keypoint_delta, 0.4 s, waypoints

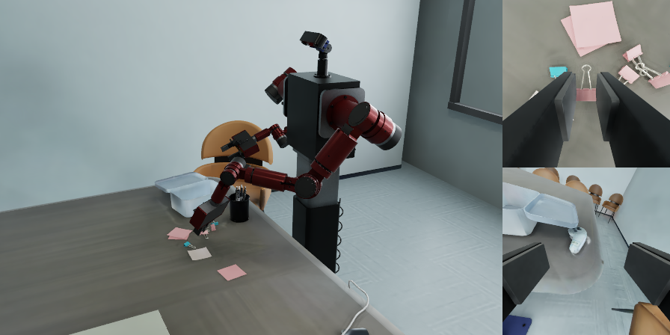R -121 751 2263, -87 38 -31, -43 -27 86, 78. L -194 832 1597, -42 87 27, 53 -1 85, 18. Camera 890, 0 34 94, 100 0 0

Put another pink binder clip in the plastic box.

L483475617485485511500486545
